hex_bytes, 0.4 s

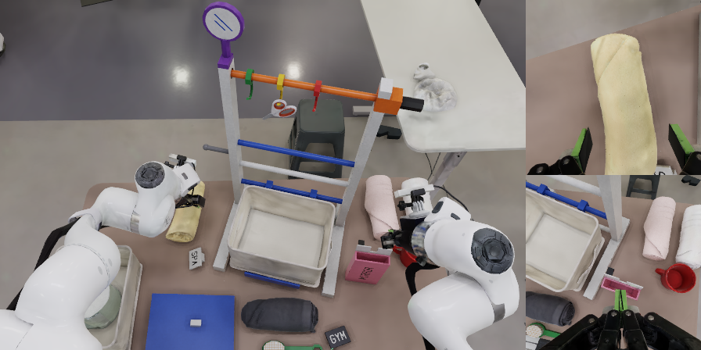R 308 883 407, -14 86 49, 97 2 24, 0. L -252 1111 623, 5 94 33, 99 1 -16, 87. Camera 1233, 0 84 55, 100 0 0

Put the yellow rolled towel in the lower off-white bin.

800800800800800800FFF80F7B884D80780A787011
